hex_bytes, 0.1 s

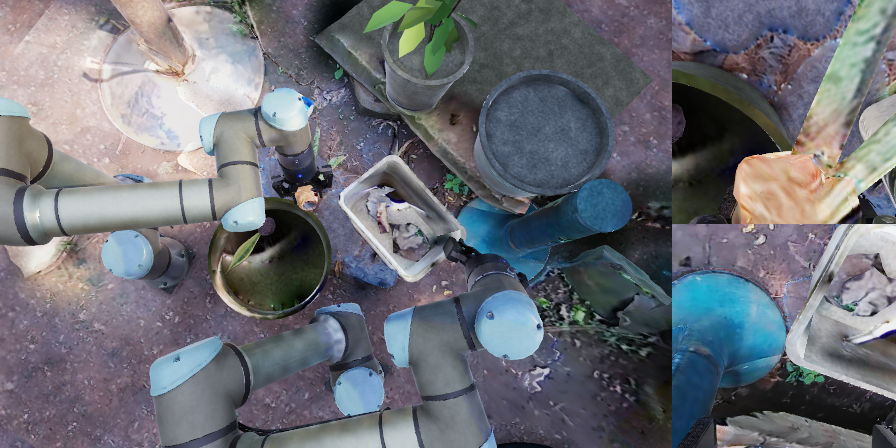R 266 768 102, 22 88 42, -88 -1 47, 88. L -87 930 266, 7 97 -24, 98 -2 21, 59. Camera 1180, -2 98 21, 100 2 0

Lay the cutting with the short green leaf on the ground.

80080080080080080000094F84E9A6800800800C75
